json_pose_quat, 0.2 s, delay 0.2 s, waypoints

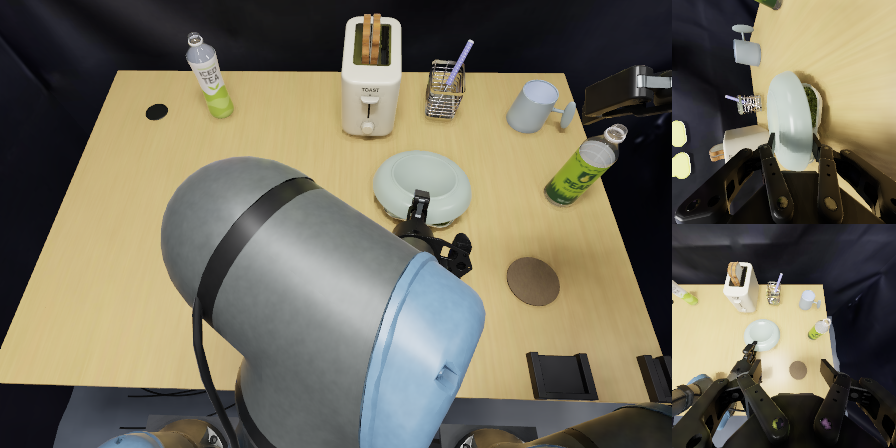R 379 -310 422, 48 -1 -88, 0 -100 1, 87. L 467 -148 63, 83 -20 -52, -51 12 -85, 54. Camera 74 -8 740, 46 3 -89, 3 -100 -2
{"right": {"position": [0.379, -0.310, 0.422], "rotation": [0.004, 0.969, 0.001, 0.248], "gripper": 0.087}, "left": {"position": [0.467, -0.148, 0.063], "rotation": [0.300, -0.540, 0.686, -0.385], "gripper": 0.054}}

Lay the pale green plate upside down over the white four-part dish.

{"left": {"position": [0.463, -0.146, 0.058], "rotation": [0.299, -0.541, 0.686, -0.384], "gripper": 0.060}}
